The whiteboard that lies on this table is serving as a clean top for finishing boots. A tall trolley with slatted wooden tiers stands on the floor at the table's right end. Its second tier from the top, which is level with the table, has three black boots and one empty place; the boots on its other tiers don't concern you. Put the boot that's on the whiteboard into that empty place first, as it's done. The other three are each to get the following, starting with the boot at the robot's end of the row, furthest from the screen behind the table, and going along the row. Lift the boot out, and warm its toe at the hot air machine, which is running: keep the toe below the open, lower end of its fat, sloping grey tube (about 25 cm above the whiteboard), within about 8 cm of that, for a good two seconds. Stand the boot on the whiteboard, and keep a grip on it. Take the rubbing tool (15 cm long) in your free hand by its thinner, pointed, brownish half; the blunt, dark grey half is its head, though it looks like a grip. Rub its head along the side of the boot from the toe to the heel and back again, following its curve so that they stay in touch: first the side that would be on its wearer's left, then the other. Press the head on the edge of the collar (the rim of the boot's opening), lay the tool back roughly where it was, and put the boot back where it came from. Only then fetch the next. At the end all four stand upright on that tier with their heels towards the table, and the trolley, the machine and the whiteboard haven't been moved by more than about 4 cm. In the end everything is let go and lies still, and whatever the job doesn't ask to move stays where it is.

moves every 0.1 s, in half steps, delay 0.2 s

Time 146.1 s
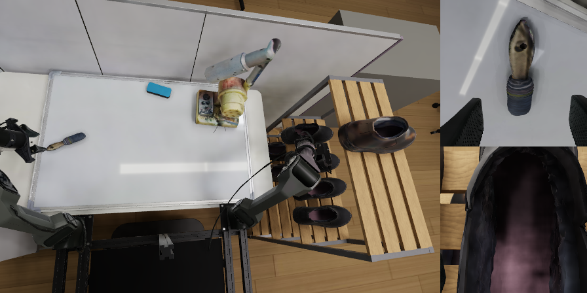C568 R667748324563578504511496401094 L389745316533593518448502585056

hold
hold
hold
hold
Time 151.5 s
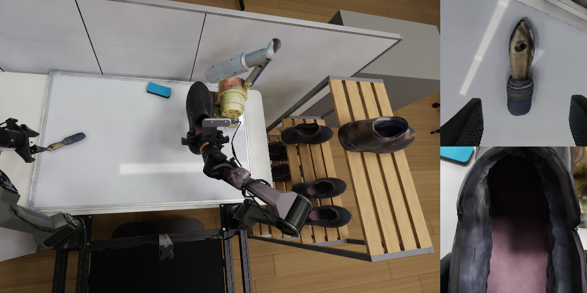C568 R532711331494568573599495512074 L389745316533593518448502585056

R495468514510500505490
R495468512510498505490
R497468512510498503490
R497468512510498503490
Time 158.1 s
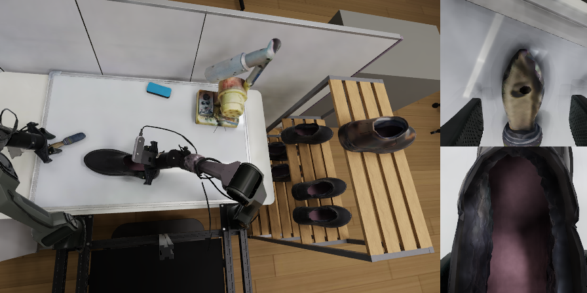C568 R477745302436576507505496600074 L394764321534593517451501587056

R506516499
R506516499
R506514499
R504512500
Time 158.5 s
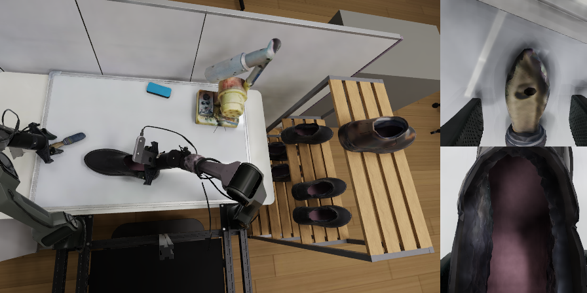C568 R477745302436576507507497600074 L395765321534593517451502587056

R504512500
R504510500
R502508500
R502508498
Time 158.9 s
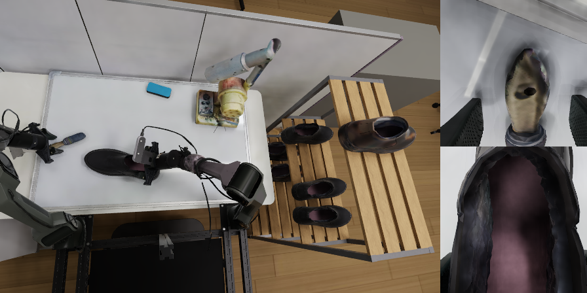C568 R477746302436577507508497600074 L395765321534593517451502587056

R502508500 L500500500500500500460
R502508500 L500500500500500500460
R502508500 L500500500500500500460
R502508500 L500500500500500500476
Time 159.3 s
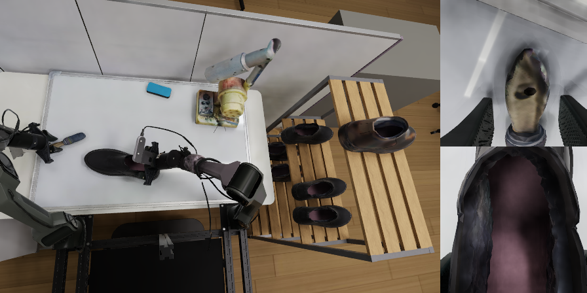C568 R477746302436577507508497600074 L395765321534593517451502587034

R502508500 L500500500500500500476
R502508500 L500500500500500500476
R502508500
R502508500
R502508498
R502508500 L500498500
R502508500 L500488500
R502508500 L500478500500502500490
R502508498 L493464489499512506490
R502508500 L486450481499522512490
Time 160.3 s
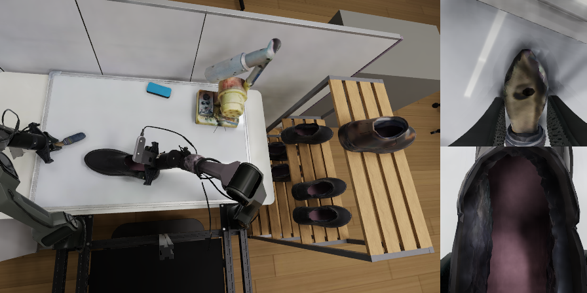C568 R477746302436577507508497600074 L395765321534593517451502587026

R502508500 L475452466498546520490
R502508500 L466460451496564528490
R502508500 L467470441491582529490
R502508498 L471476437488590527490
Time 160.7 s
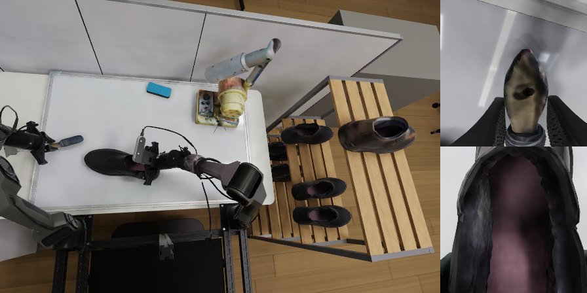C568 R477746302436577507508497600074 L393759317530595512464500593026

R502508500 L486482436482590521490
R502508500 L498484436479588514490
R502508500 L518492435476560504490
R502508498 L536498433474534496490
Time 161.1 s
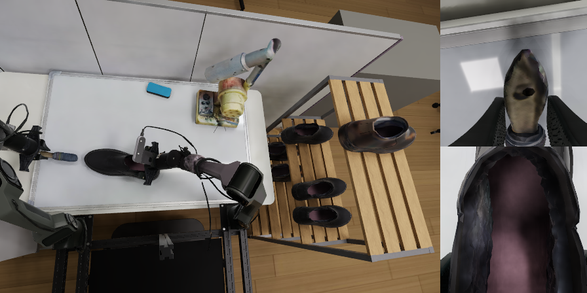C568 R477746302436577507508497600074 L390757308519598493511505599026

R502508500 L551502444475496490490
R502508500 L558502457477472488490
R502508500 L550500482485466491490
R502508500 L542498500489470493490
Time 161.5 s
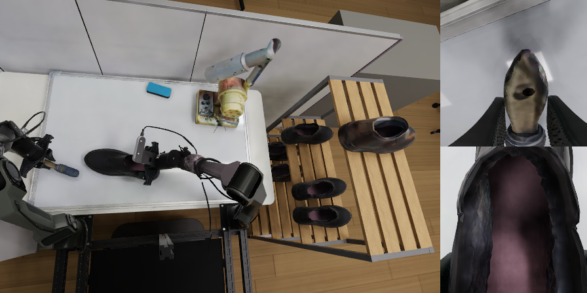C568 R477746302436577507508497600074 L396757300519596478528516595026

R502508500 L531496511494482495490
R502508500 L525496514494490497490
R502508498 L517494512496496498490
R502508500 L509494509
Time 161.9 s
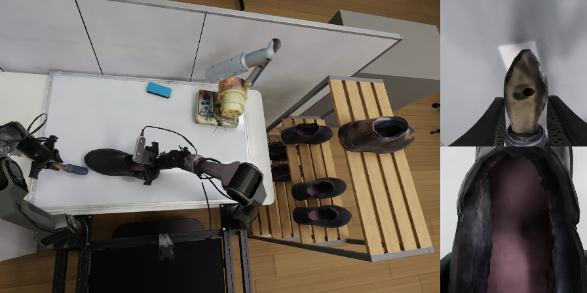C568 R477746302436577507508497600074 L402758299525594477516520597026

R502508500 L504494504
R502508500 L502494502
R502508500 L502494500
R502508500 L502494500
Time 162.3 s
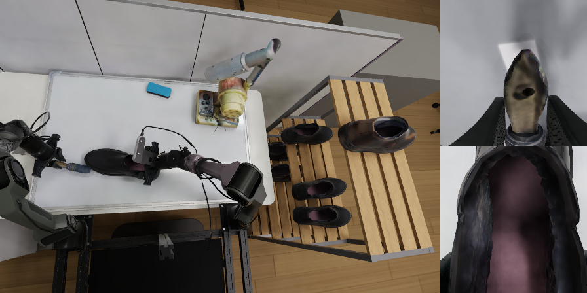C568 R477746302436577507508497600074 L404758301526594476516520597026

R502508500
R502508498
R502508500
R502508500
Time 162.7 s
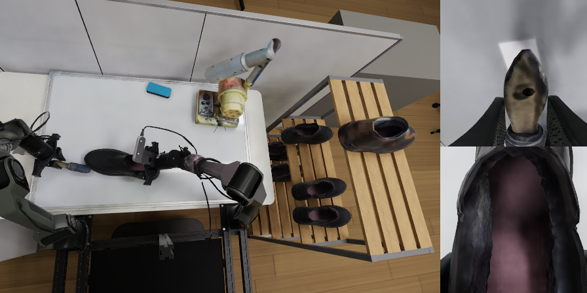C568 R477746302436577507508497600074 L404757301526593476515521597026

R502508500
R502508500 L507502495500492498490
R502508500 L511502489498486498490
R502508500 L524502476496476496490
R502508500 L535504469497466492490
R502508500 L543504464499458490490
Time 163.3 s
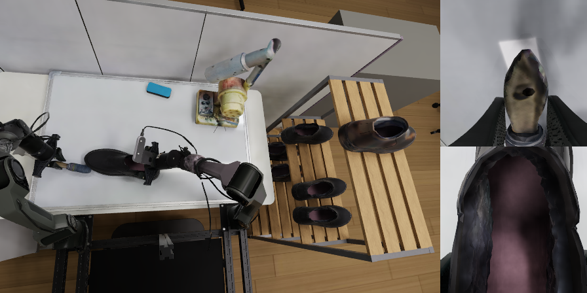C568 R477746302436577507508497600074 L405757300527593475513522597026

R502508498 L548504462503456490490
R502508498 L549504464505454492490
R502508498 L553502467505452494490
R502508498 L553502469504454496490
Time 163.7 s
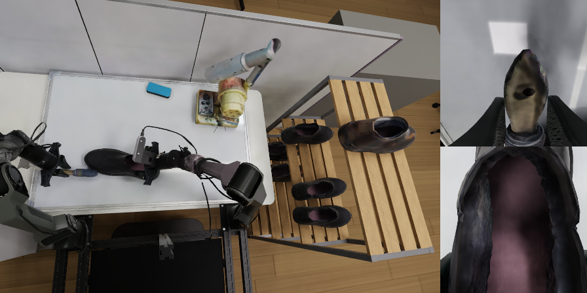C568 R477746302436577507508497600074 L412758292537591479495525597026

R502508498 L555502471504454498490
R502508498 L556500477504458498490
R502508498 L558500483504464500490
R502508498 L559498489504468500490
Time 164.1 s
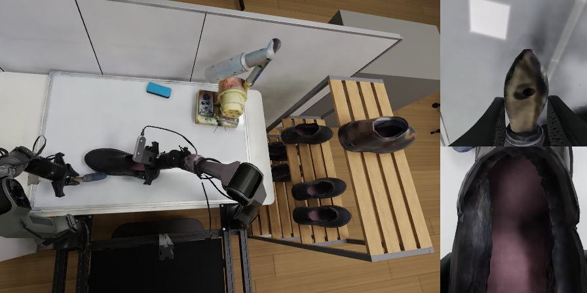C568 R477746302436577507508497600074 L421757285543590488474525593026

R502508496 L559498491504470500490
R502508496 L557500495502476500490
R500508496 L556502499502478498490
R500508496 L554502501502482498490
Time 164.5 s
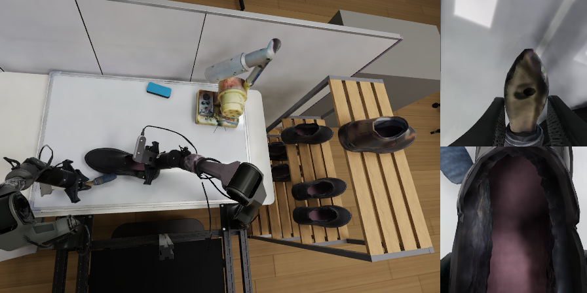C568 R478746303436577508509497600074 L432757282545589495461525589026

R501508494 L554502501502484498490
R501508494 L554500501502484498490
R501506494 L552500501502486496490
R501506494 L552500503502484496490
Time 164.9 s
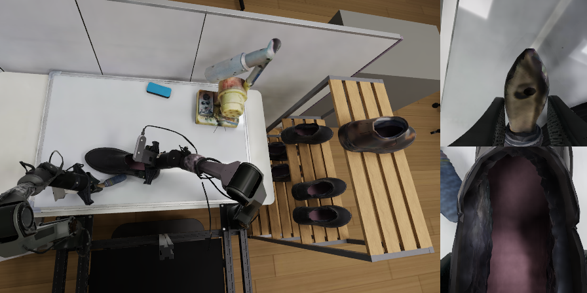C568 R478746303436577508509497600074 L442757280547588497456527586026

R501506492 L552500503502486496490
R501506492 L552500503502486498490
R501506492 L552500503502486498490
R501506492 L552500505504484498490
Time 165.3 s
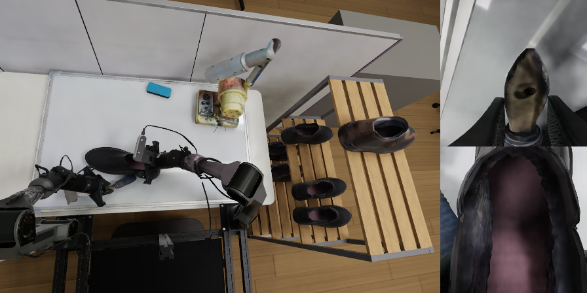C568 R478746303436577508510497599074 L452757278550587498453529584026

R501506490 L552502505504484498490
R499506490 L550502502504484500490
R499506490 L548502504504484500490
R499506490 L544502504502484500490
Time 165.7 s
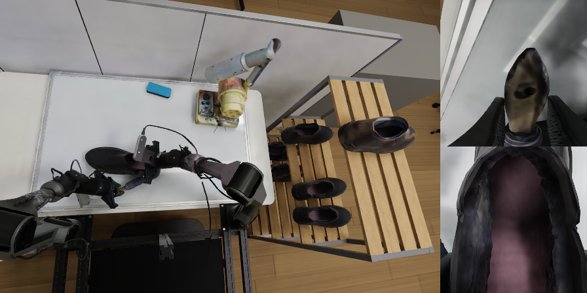C568 R478746304436577509510497599074 L462757277552586500450530582026

R499506490 L540502505502484500490
R499506488 L532502507502486500490
R499506490 L526504506504490502490
R499506490 L511504507504494502490
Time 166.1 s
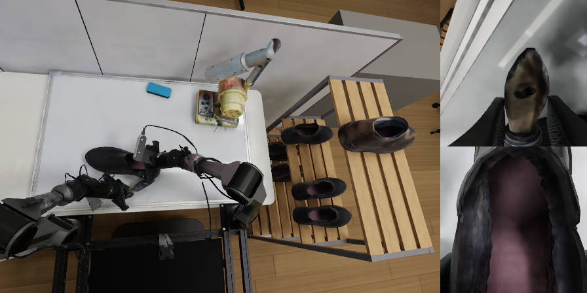C568 R478746304436577509510497599074 L470757276553585503446531578026

R499506490 L501504508504496502490
R499506490 L495504508
R499506490 L493504507
R499506490 L493504505
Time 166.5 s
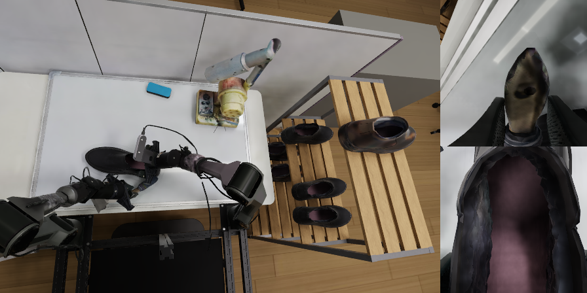C568 R478746304436577509510497599074 L473757276553584505443531576026

R499506490 L493504505
R499506490 L493504505
R499506490 L493504505
R499506490 L496504504
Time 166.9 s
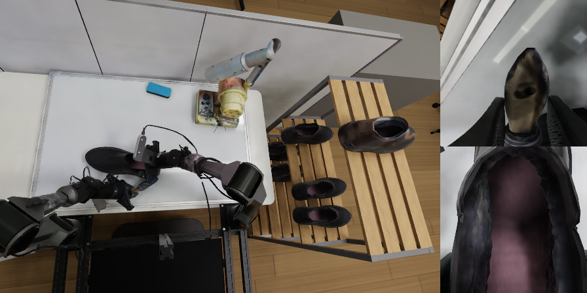C568 R478746304436577509510497599074 L473757276553584506444530577026

R499506490 L496502504
R499506490 L496502502
R499506490
R499506490 L488502497498496504490
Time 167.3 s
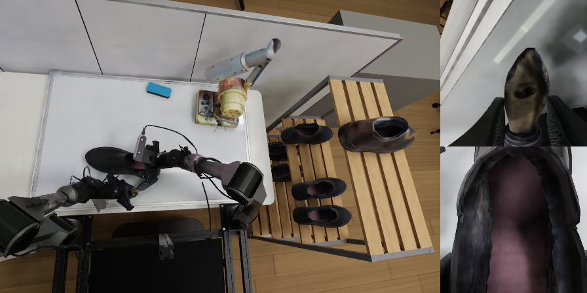C568 R478746304436577509510497599074 L473757276553585506444530578026

R499506490 L480502494495492506490
R499506490 L466502497495494506490
R499506490 L454500502497498506490
R499506490 L445500505500502504490
R501506490 L439498509500502504490
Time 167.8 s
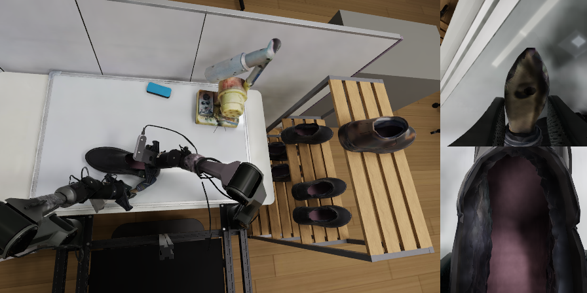C568 R478746304436577509510497599074 L471757275551586505443530577026

R501506488 L439498511500504504490
R501506488 L439496513502506504490
R501506488 L438494515502508504490
R501506488 L440492515504508504490
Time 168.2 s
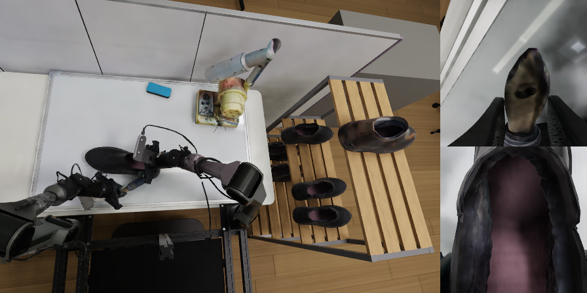C568 R478746304436576509510496599074 L461757276549587503444529578026

R501506488 L442492515504510504490
R501506488 L444492515504510504490
R501506488 L442492515506512505490
R501506488 L442494515504510504490
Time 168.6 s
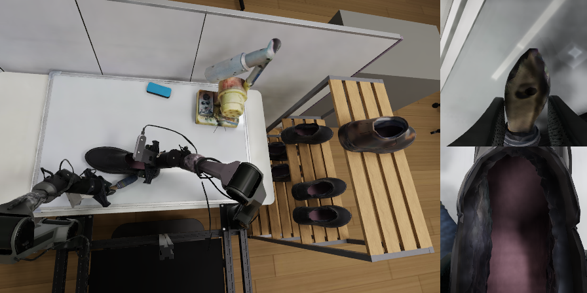C568 R477746304436576509510496599074 L451757278547588502445528579026

R501506488 L443494513504512504490
R501506488 L441496511502512504490
R501506488 L441496513502512504490
R501506488 L441496511502514504490
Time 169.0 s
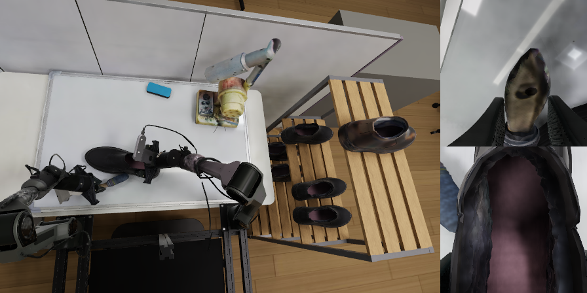C568 R477746304436576509510496599074 L442757280545589501448525582026

R501506486 L439496513502518504490
R501506488 L438498515502522504490
R503506488 L436498518500526502490
R503506488 L436500522500528500490
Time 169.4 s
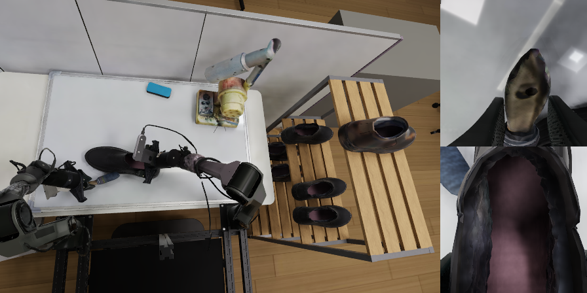C568 R477746304436576509510496599074 L432757283542591499453523585027

R503506486 L437498527500534502490
R503506486 L439496531500538502490
R503506486 L441496535500540504490
R503506486 L441494537497542506490
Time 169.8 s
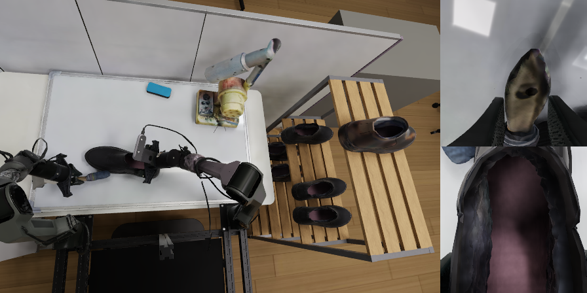C568 R477746304436576509510496599074 L422757287541591493467522592027

R503506486 L444494541497542508490
R503506488 L448492544497542508490
R503506488 L454490542499542508490
R503506488 L460490541501542508490
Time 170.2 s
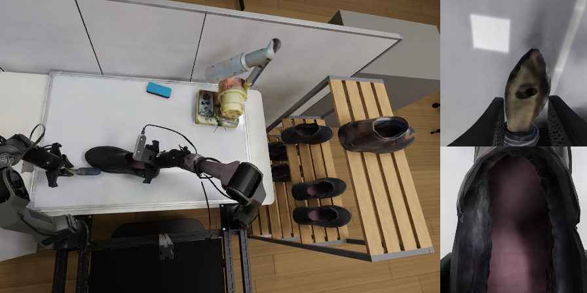C568 R477746304436576510511496599074 L414758294537592485484522596027

R503506488 L469492533501536508490
R503506490 L477492528501530506490
R503506490 L485492513500520502490
R503504490 L488494503498512500490
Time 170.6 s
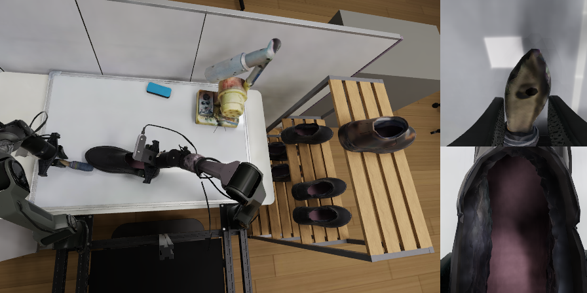C568 R477746304436576510511497599074 L406757303528594480504520598027

R503504490 L478490504502504498490
R503504490 L465486509506500497490
R503504490 L455474528520500500490
R503504490 L454466542532502503490
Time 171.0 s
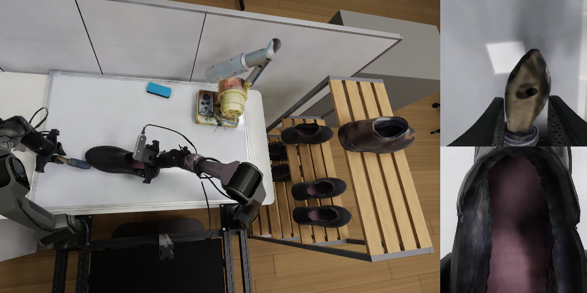C568 R477746304436576510511497599074 L404757306526595480508518598027

R503504490 L471470558538502501490
R503504490 L484476567542500498490
R503504492 L512496567537498489490
R503504492 L533512563534496483490
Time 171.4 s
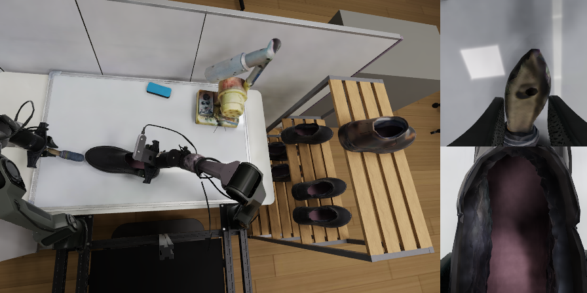C568 R477746304436576510511497599074 L397754313526597497505502600027

R503504490 L546520544524498482490
R503504490 L552522527516500483490
R503504492 L543514510507502489490
R503504492 L536506503503504492490
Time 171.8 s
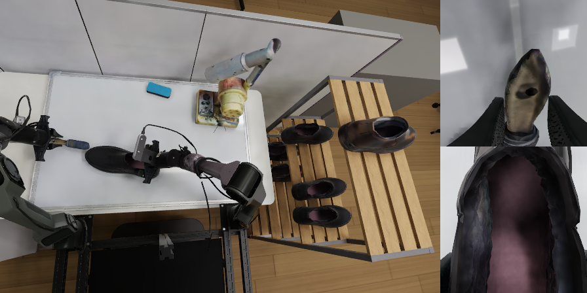C568 R477746304436576510511497599074 L399756323532594515499484599027

R503504490 L524500496500506496490
R503504490 L516498495500506498490
R503504490 L513498493500508498490
R503504492 L511498493500508498490
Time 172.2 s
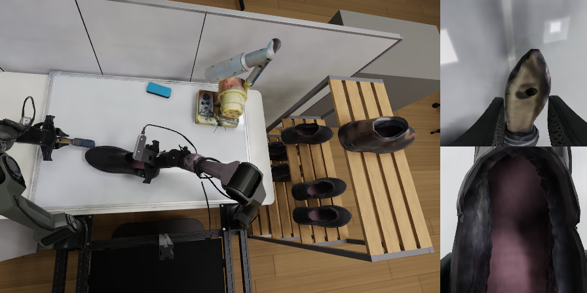C568 R477746304436576510511497599074 L404758325536592519496481598027

R503504492 L511498493500508498490
R501504490 L511498493500506498490
R503504490 L509498493
R503504492 L508498495
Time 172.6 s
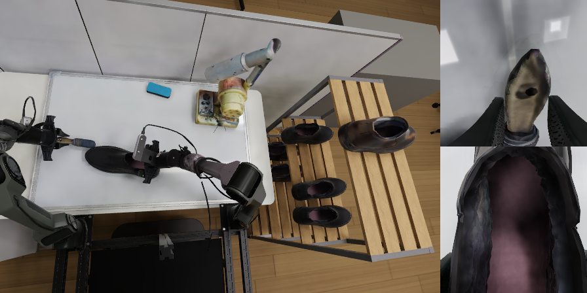C568 R477746304436576510511497599074 L404758325536591519497481598027

R503504492 L506496497
R503504490 L504496498
R503504492 L504496498
R503504492
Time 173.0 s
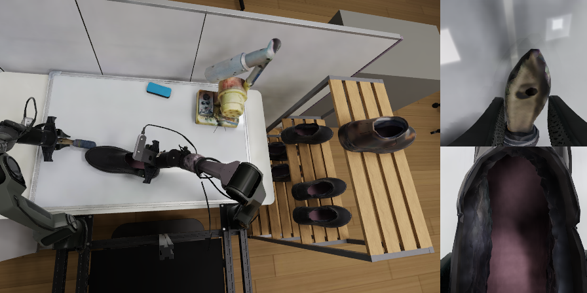C568 R477746304436576510511497599074 L405758324536591518499481598027

R503504492
R503504492
R503504490
R503504490
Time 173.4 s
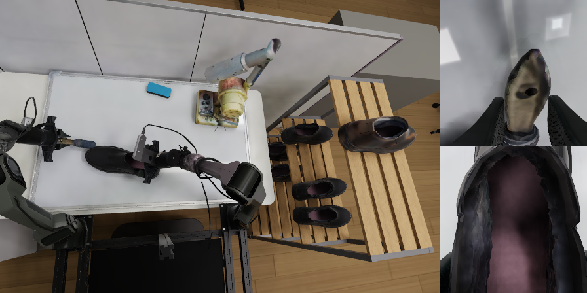C568 R477746304436576510511497599074 L405758324537591518499481598027

R503504492 L503500494500500504490
R503504492 L505500488499498506490
R503504492 L512500497499504506490
R503504490 L520502506498512504490
R503504490 L530502519498524502490
R503504492 L538500527498532502490
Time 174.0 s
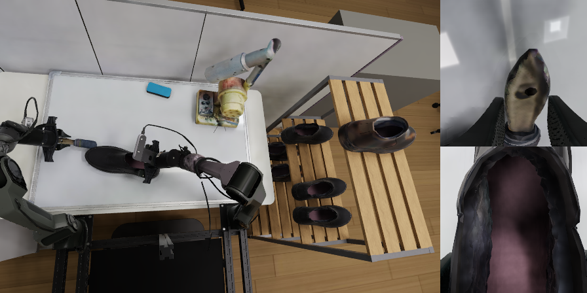C568 R477746304436576510511497599074 L406757324535592519500480598026

R503504492 L546502528496536502490
R503504492 L548502528498538502490
R503504492 L552502525498538502490
R503504492 L554502521498538502490
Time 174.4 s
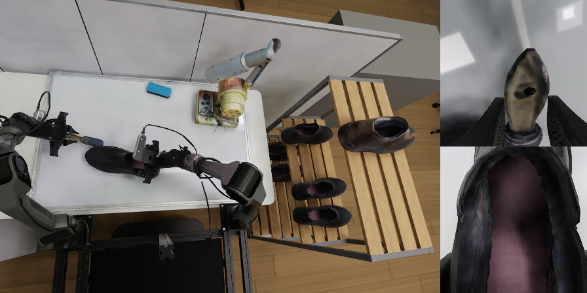C568 R477746304436576510511497599074 L413756329537592513515480597026

R503504492 L557502517498536502490
R503504492 L555504513498536502490
R503504492 L556504507498532502490
R503504492 L556504503498528504490
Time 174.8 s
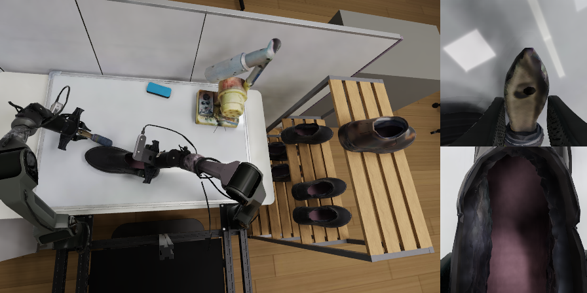C568 R477746304436576510511496599074 L423755333539592506534480592026

R503504492 L558504499498526504490
R503504492 L558504497498524502490
R503504492 L557506493496518502490
R503504492 L555506489498516502490
